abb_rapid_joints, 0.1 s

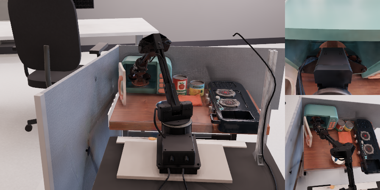R joints 20 46 -13 -86 16 97, 533 137 59, 84 -2 -54, -2 -100 0, 51. Camera -999 53 566, 93 4 -36, 5 -100 0
MoveAbsJ [19.5,45.8,-13.5,-85.7,15.8,97.2], vmax, fine, tool0;
g_MoveTo 50.7;

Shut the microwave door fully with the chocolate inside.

MoveAbsJ [20.2,41.8,-8.3,-89.5,16.4,101.6], vmax, fine, tool0;
g_MoveTo 51.2;
